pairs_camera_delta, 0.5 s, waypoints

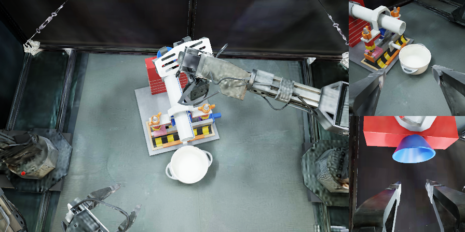R -13 -185 801, -35 -34 87, -89 43 -18, 31. L -112 194 687, 65 -54 54, 74 62 -27, 59. Camera 943, 0 -36 -93

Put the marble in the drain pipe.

R: position x=+59 y=+33 z=-29 rotation rx=-0.1 ry=-0.1 rz=-0.6 grip=+1 | L: rotation rx=+0.1 ry=-0.1 rz=+0.1 grip=+1
